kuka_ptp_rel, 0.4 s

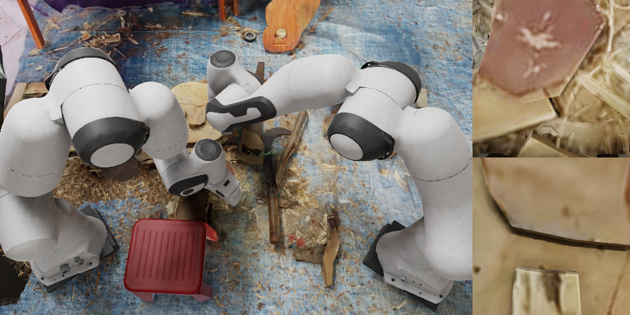R joints 0 45 -4 -93 4 142 -8, 424 84 110, 3 4 -100, 97 22 4, 48. L joints -13 31 1 -147 -5 178 20, 189 98 23, 0 0 -100, -56 -83 0, 48. Camera -234 14 1115, 45 1 -90, 5 -100 1

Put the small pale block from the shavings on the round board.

R: PTP_REL {A1 0.11, A2 -2.24, A3 -0.27, A4 -0.88, A5 -0.06, A6 -1.49, A7 0.40}
R: GRIP(49.0)
L: PTP_REL {A1 -0.16, A2 -1.12, A3 0.09, A4 -0.70, A5 0.07, A6 -0.44, A7 -0.15}
L: GRIP(41.9)
